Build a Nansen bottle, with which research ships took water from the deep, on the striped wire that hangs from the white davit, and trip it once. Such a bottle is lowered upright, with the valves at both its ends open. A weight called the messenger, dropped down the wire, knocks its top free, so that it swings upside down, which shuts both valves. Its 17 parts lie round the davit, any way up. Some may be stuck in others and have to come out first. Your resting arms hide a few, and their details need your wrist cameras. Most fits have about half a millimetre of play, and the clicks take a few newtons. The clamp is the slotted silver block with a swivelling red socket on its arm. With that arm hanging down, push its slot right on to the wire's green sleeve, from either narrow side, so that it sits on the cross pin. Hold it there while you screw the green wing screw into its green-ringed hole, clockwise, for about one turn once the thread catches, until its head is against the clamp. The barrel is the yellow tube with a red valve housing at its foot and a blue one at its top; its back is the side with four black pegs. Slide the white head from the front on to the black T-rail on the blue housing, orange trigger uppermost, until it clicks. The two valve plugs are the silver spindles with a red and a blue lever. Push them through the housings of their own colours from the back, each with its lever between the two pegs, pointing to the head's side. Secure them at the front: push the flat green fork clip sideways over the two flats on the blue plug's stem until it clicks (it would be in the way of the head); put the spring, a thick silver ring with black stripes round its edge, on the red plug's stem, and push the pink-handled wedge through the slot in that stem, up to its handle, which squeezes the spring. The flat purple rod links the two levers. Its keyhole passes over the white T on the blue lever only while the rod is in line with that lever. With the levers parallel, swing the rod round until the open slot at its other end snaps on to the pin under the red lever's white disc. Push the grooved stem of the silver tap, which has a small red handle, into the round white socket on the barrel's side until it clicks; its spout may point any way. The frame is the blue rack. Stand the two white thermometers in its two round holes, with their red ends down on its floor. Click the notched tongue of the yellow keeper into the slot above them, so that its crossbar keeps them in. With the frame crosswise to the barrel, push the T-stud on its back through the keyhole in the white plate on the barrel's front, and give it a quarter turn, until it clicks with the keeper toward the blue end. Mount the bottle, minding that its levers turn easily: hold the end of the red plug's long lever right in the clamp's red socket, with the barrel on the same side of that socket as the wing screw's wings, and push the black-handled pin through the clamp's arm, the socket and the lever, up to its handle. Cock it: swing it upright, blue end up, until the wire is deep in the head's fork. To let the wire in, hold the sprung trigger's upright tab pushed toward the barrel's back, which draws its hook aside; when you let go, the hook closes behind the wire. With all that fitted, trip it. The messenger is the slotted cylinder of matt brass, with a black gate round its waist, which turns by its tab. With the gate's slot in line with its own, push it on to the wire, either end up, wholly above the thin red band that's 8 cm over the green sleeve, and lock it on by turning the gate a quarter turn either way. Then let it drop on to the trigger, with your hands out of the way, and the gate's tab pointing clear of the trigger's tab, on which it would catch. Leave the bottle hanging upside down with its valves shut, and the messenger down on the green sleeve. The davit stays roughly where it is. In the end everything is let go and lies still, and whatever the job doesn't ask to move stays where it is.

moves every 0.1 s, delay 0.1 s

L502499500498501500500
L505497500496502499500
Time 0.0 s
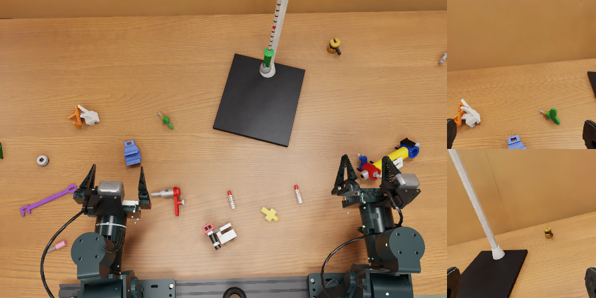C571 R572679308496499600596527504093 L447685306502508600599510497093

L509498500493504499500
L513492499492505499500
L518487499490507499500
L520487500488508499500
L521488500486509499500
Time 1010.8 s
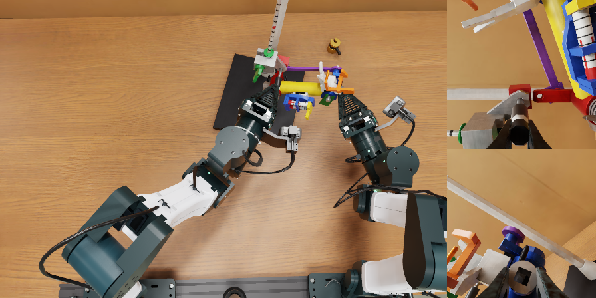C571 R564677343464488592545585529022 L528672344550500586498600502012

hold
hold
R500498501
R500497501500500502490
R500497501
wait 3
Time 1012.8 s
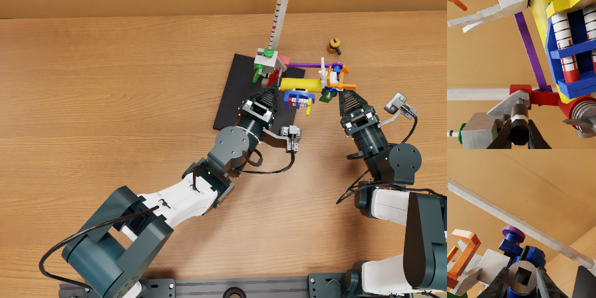C571 R563675344462486591539587530022 L528672344550500586498600502012

R501496500
R501496500
R501496500
R501497500
R501497500
R501497500
R501498500
R501498500
R501498500
R501498500
R501498500
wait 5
R499496499501501499490
R497493497501502498490
R497493497
R498493498502502498490
R498496499
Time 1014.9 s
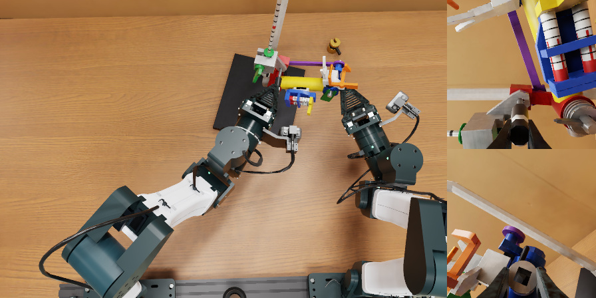C571 R564673344462485591540586531022 L528672344550500586498600502012

R498497499
R498497499
R498497499
R498497499
R499497499
R499498499
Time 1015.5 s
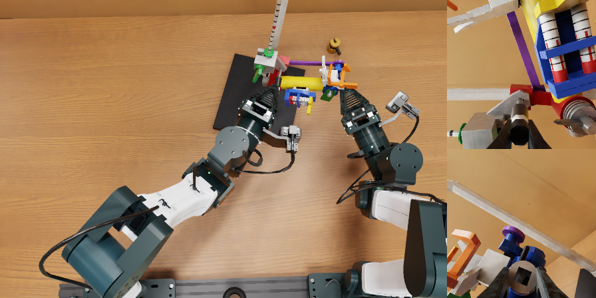C571 R563673344462485591541586531022 L528672344550500586498600502012

hold
R500495499500501499490
R500492498500501498490
R500488498501501497490
R499486499502501496490
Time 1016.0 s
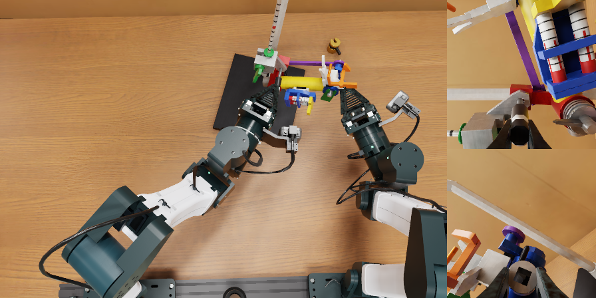C571 R563672344463487592543586529022 L528672344550500586498600502012

R498483499502501496490
R498481499503501495490
R498479499504500495490
R498477500504500495490
R498480501505499497490
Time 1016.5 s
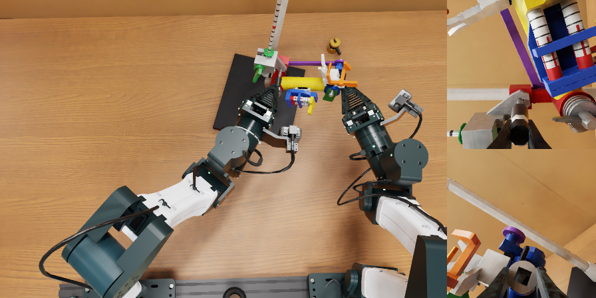C571 R563669343465492593548584525022 L528672344550500586498600502012

R498481501505499498490
R498483501505499500490
R498483501505499500490
R498484501505499501490
R498484501505499501490
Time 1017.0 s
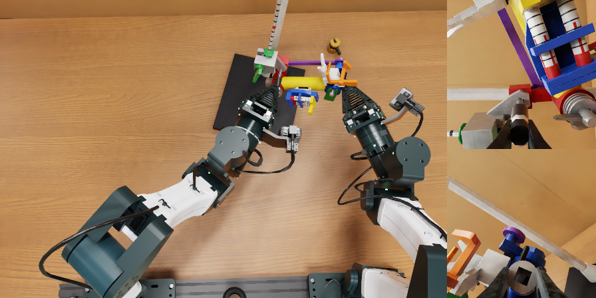C571 R563669343465493593550583525022 L528672344550500586498600502012

R498484501505499501490
R498484501505499501490
R498484501505499501490 L500500503
R498485501505499501490 L500500506
R498485501504499501490 L500500508
R499486501504499501490 L501500508
R499486501504499501490 L501500507
R499487501503499501490 L500500506
R498487501503499501490 L500501505
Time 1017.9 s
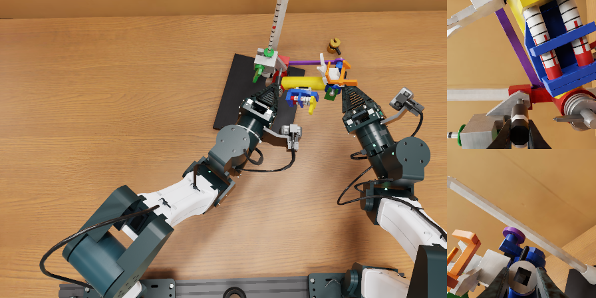C571 R563668343465492593551582526022 L528672345550500586497600502012

R499487501503499502490 L500500505
R499487501503499502490 L500501505
R499487501503499502490 L500501505
R499487501503499502490 L500501505
R499487501503499502490 L500501505
R498487501503498502490 L500500505
R498488500503498502490 L500501504
R498490500502498502490 L500501503
R498491499502498502490 L499501502
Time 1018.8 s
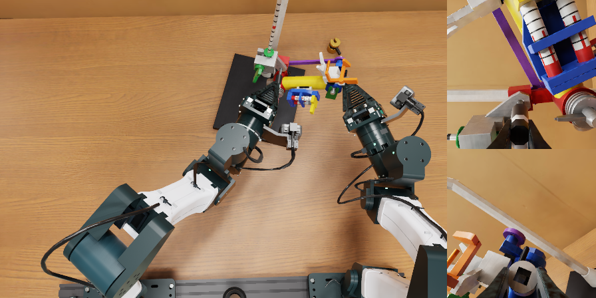C571 R563667343465491593551582527022 L529672346551500586497600502012

R498492499502498502490 L499501502
R498492499502498502490 L499501502
R498492499502498502490 L499501502
R498492499502498502490 L499501502
R498492499502498502490 L499501502
R498493499502498502490
R498493499
R498495499
R498495499
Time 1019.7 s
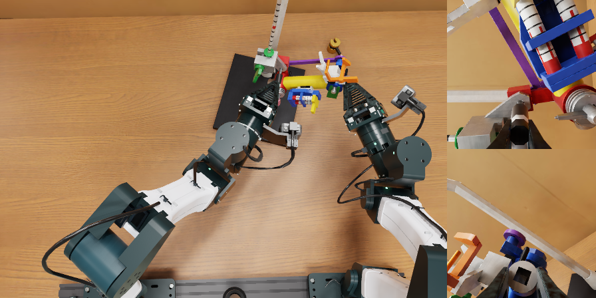C571 R564666343465490593551582528022 L529672346551500586497600502012

R498496499
R498496499
R498496499
R498496499 L500501502
R498496499 L501500504
R498497499 L501500506
R498497499 L501500507
R498497499 L501500505
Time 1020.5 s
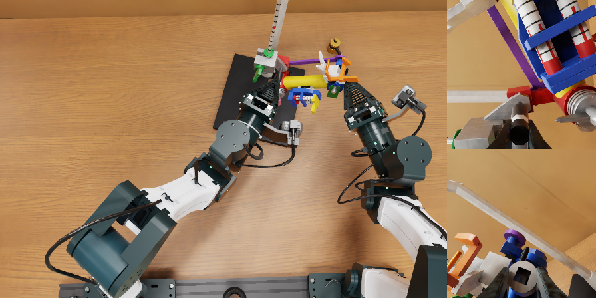C571 R564666343465490593550582528022 L529672348551499586498600502012

R498497499 L500500503
R498497499
R498497499
R498497499
R498497499
R498497499
R498497499
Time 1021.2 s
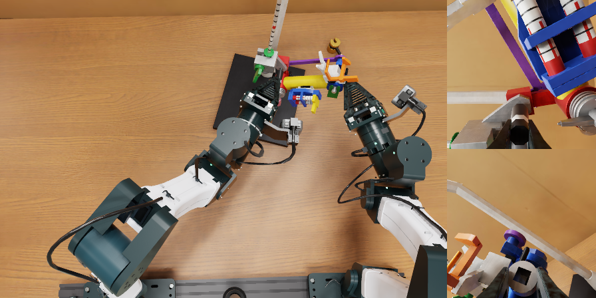C571 R564666343465489593550582528022 L529672349551499586498600502012

R498497499
R498497499 L502502501499500501490
R498498499 L503505501
R498498499 L503505501
R498498499 L502505500
R498499499 L502505499
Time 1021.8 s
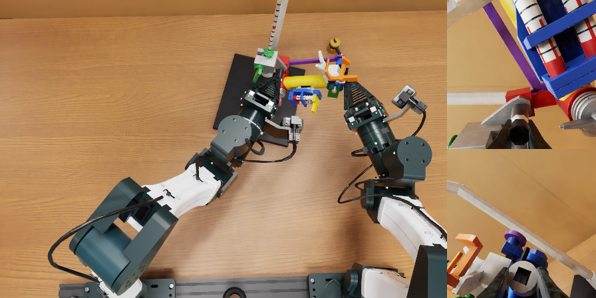C571 R564666343465489593549582528022 L529672349551500586497600502012

R498499499 L502505498
R498499499 L502505498
R498499499 L502505498
L502505498
L502505498
L502505498
L501505498
L501505498
L501504499
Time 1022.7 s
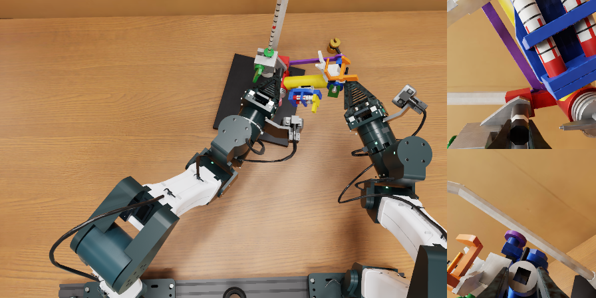C571 R563665344465489593549582529022 L530672350551499586498600502012

L500505499
L500504499
L501505499
L501504498
L500505499
L500504499
L500504499
L501504498
L501504498
L500504499
L500504499
L500504499
L501504498
L501504498
L501504500
L501504503
L501504502
L502504501
L502504501
L502504500
L502504500
L502504501
R500502500 L502504500
R500502500 L502504500
R500502500 L502504500
L502504500
R500502500 L502504500
R500502500 L502504500
R501504500 L502503500
R503507500 L502502500
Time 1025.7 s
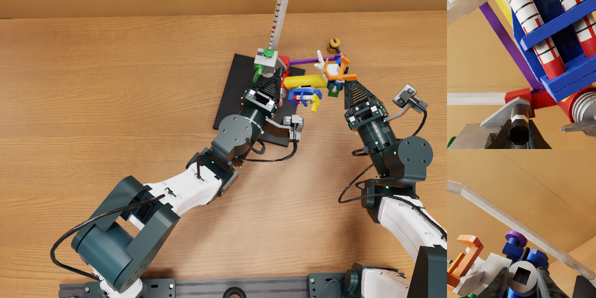C571 R563665343465488593549582529022 L530672350551499586498600502012

R503509500499501500490 L503501500
R504514501497502500490 L503500500
R505516503496503501490 L502501501500500500514
R505517503496503501490 L502500501500500500512
R506518503495503501490 L502501501499500500509
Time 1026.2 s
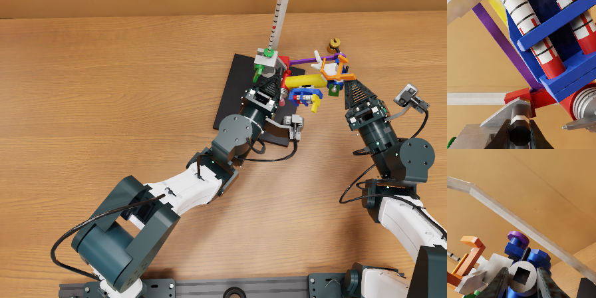C571 R563662343462485591549580534023 L530671351551498586498600503023

R506520504494503501490 L500504498
R507520504494504501490 L500504498
R507521504494504501490 L500504498
R507521504494504501490 L500504498
R507521504494504501490 L500505498
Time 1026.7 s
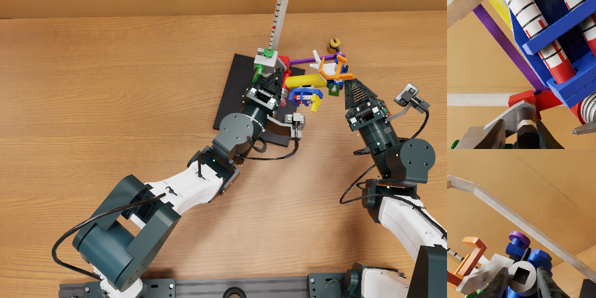C571 R563662342462484591549580535023 L530671351550498586498600503023

R507522505493504501490 L500504498
R507522505493504501490 L500504498
R507522505493504501490 L500504498
R507522505493505500490 L500504498
R507522505494505500490 L500503498
R507522505494505500490 L500504498
R508522505493505500490 L500503498
R508522505493505500490 L500503498
R507522505493505500490 L500503498
R507522505493505500490 L500503498
R508522505493505500490 L500503498
R508522505493505500490 L500503498
R507522505493505500490 L500502498
R507522505493505500490 L499502498
R508522505493505500490 L499502499
R508522505493505500490 L499502499
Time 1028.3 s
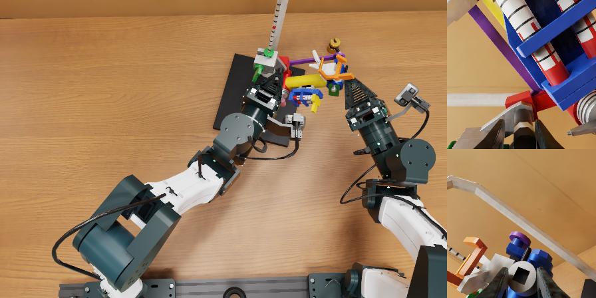C571 R562662342461483591548580535023 L530672351550500586498600502023

R507522505493505500490 L499502499
R508522505493505500490 L499502499
R508522505494505500490 L499502499
R508522505493505500490 L499502499
R508522505493505500490 L499502499
R508522505493505500490 L499502499
R508522505493505500490 L499502499
R508522505493505500490 L498503495
R508522505494505500490 L497504491499501501500
R507514506495505499490 L497501489
R507506507497505498490 L497496488
R506505506497504497490 L497496486
R505504505497504495490 L496496485
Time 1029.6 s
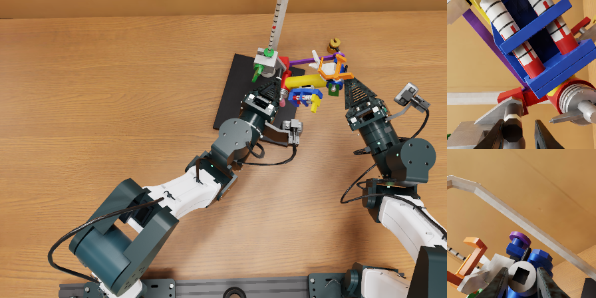C571 R562662342461485591548581534023 L529674347551502586497600500023

R504502504498504494490 L496495484501500498500
R503501503499503493490 L496494484500500496500
R501501503499503492490 L497494486497501493500
R500500502499502492490 L497490488495502490500
R499500502499502491490 L495486492493502486500
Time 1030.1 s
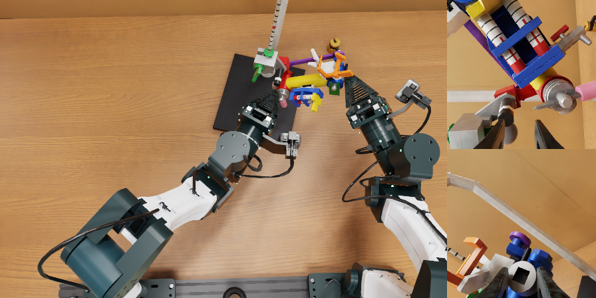C571 R562660342460488591551579533023 L528674341552503586500600496023

R497500502500501491490 L495485494490502483500
R496500502500500491490 L495484496489502479500
R495500502499500491490 L495481498488502476500
R496499503498501489490 L497482497486503476500
R496499503498501486490 L498482496486504475500
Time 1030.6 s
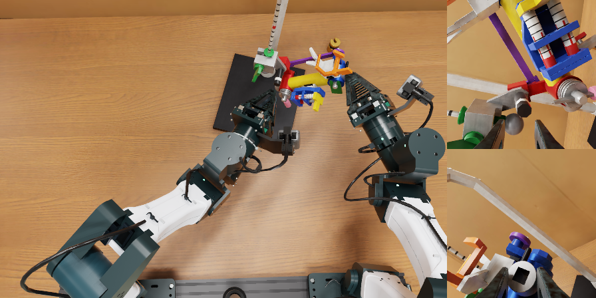C571 R562657342460492591557576532023 L527671340552504585523596481023

R495500504498501483490 L498478497487504474500
R494501504497501481490 L498478497486504474500
R494504504496501480490 L498478497486504474500
R494506504496501479490 L497476498486504474500
R494509505496501479490 L497475498486504474500
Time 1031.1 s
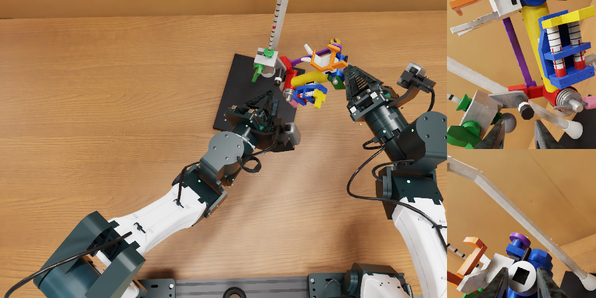C571 R559652343459503591567568529023 L526667337556505583548580463023

R495511505496501478490 L497475498486504474500
R496514506495501479490 L498475499486504474500
R496517506495501480490 L498476500486504475500
R497520507494501481490 L500476501485503475483
R497523508494501482490 L501473502486503474483
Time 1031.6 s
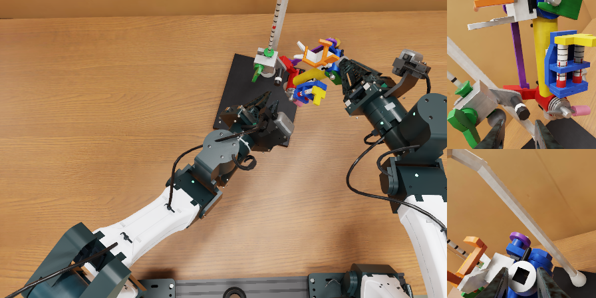C571 R556648344459511590576559527023 L525666336558508581565554447013

R497523508494501482490 L502470503486503474494
R497522508494501482490 L503470504486503474500
R496522508494501482490 L503470505486503475500
R496522509494501482490 L503470505486503475500
R496522509493500482490 L502470505485503475500
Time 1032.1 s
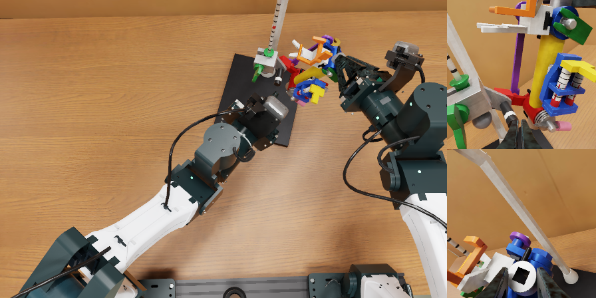C571 R554645344461517590581552525023 L527663337561509579576521438004

R496522510493500481490 L502470504485503475500
R496522509494500482490 L502468503485503475500
R496522509494500482490 L502468503485502475500
R496522509493500481490 L501468503485502475500
R496521509493500481490 L501468504485502475500
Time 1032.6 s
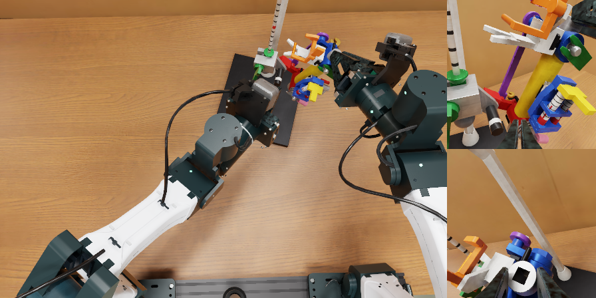C571 R551644345462524590586545524023 L528660337564511576577485437004

R495521509494500481490 L501469503485502476500
R496521509494500481490 L501469503485502476500
R496520509494500481490 L500469502485502476500
R496519510494500481490 L500468503485502476500
R496519510494500481490 L499467502485502477500
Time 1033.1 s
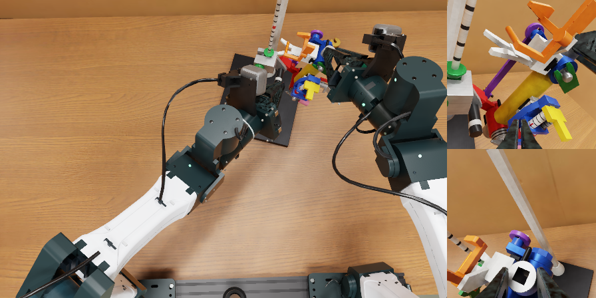C571 R548642346465531588590538523023 L529657338567512574569452446004

R497519509495501481490 L500467502484502477500
R497518509495501481490 L499467501484502477500
R497518509495501481490 L499467501484502477500
R499518509495500482490 L499467500484502477500
R501518508496500483490 L499467500484501477500
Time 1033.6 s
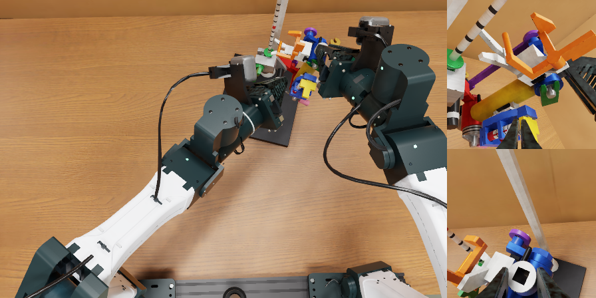C571 R544642347467537587593530522023 L530653338569514571554425462004

R502518507496501485490 L498466500484501477500
R503519506496501486490 L497467500485501478500
R505519506497501486490 L497469501490501483500
R505518506497501487490 L497470500490501484500
R505519506497501487490 L497470500489501483500
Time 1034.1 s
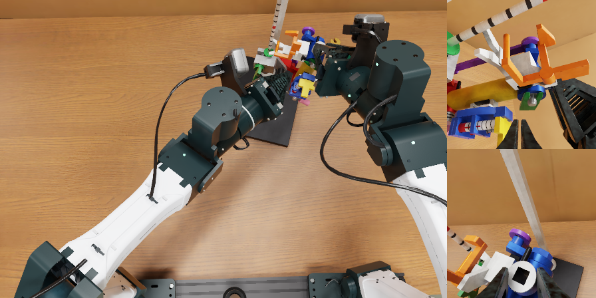C571 R544642347468538587593529522023 L530650337571515569537409482004

R505519506497501487490 L497472500493501486500
R505519506497501487490 L497472500494501487500
R505518506497501487490 L497473500494502488500
R505518506497501487490 L496473500495501489500
R506518506497501488490 L496473500497501490500
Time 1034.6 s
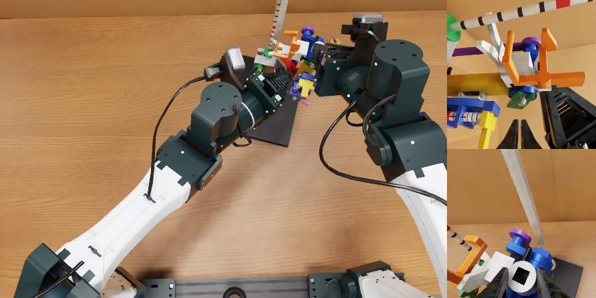C571 R543642347468538587594527522023 L531648337572515567524403496004

R507518506497501489490 L496475500499501493500
R507518506497501489490 L496476500502501495500
R507518506497501489490 L496476501504501496500
R507518506497501489490 L496476501504501497500
R507518506497501489490 L496476501505501497500
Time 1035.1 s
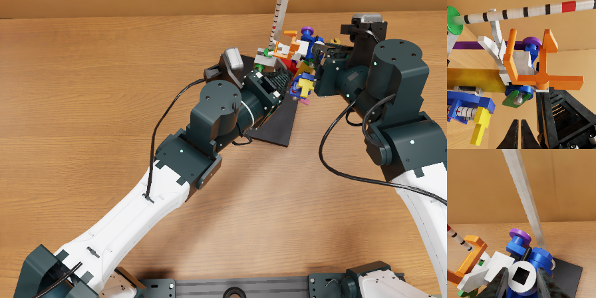C571 R543642347468538587594527522023 L531647337573515567520402501004

R507518506497501489490 L496476501505501497500
R507518505497501490490 L496477501505501497500
R508517504497502491490 L496477501505501497500
R509517504497503492490 L496477501505501497500
R509517503497503493490 L496477501505501497500
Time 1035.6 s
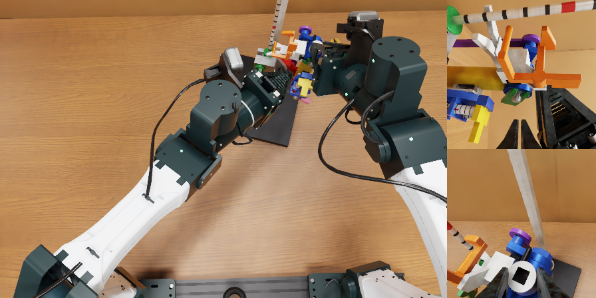C571 R542642348467539586594524525023 L531647337573515567520402501004

R509517503497503493490 L496477501505501498500
R509517503497503493490 L496477501505501498500
R509517503497503493490 L496477501506501498500
R509517503497503493490 L496477501505501497500
R509517503497503493490 L496478501505501497500
R509517503497503494490 L496477501505501497500
R508516503496504495490 L496478501505501498500
R507515503496503496490 L496478501505501498500
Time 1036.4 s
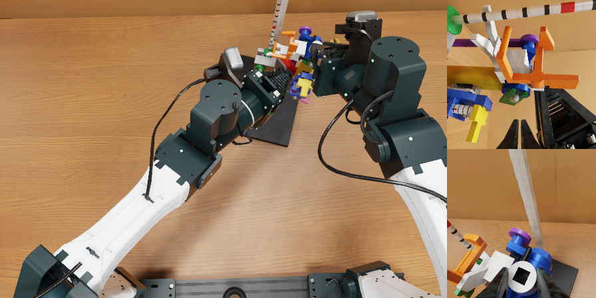C571 R542642348468540586594521525023 L531647337573515567520402501004

R507514503496503497490 L496477501506501498500
R506513503497503497490 L496478501505501498500
R506512502497503498490 L496478501505501497500
R506512502497503498490 L496478501505501497500
R506512502497503498490 L496478501505501498500
R506512502497503498490 L496478501505501498500
R506512502497503498490 L496478501506501498500
R508511503496503499490 L498478505505501496500
R508509504496503500490 L500480509505500495500
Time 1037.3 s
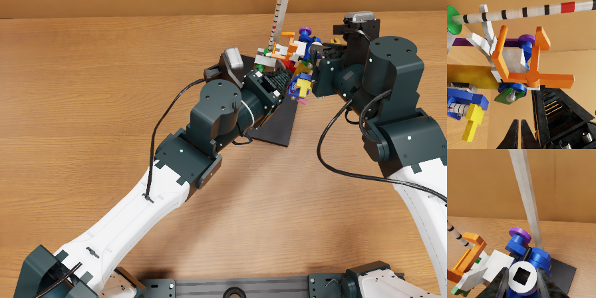C571 R542643348469541586595520525022 L531647337573515567520402501004

R508508504496503501490 L500480509504500495500
R508505504497503501490 L500483511503500496500
R507503504497502502490 L500486513502499496500
R507503504498502502490 L500486512503500496500
R507502504498502502490 L500485512503500496500
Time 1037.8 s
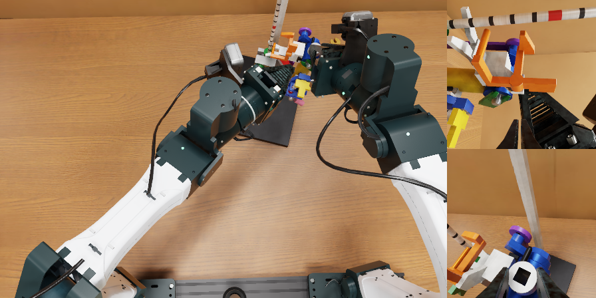C571 R542644348469543585595520525022 L532645339573512568515401501004

R506501504498501503490 L500484513503500495500
R505500504497501503490 L501483513503500495500
R505498504497501504490 L502483513502500494500
R505498503498501503490 L501484511503500496500
R505499503499501503490 L500486508503500497500
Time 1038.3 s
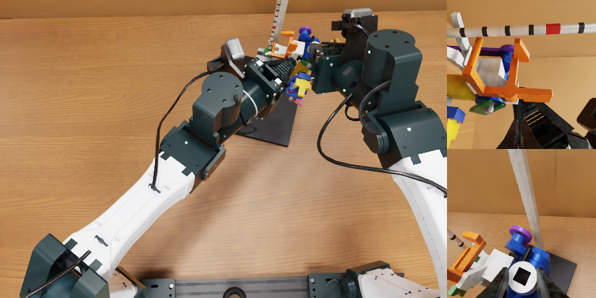C571 R542644349468545584595521525022 L532644342572509568511401502004

R505499502499501503490 L499486507503500498500
R505499502499501503490 L499486507504500498500
R505499502499501503490 L499486507504500498500
R504499502499501503490 L499488507504500499500
R504498502499501503490 L498488506504500499500
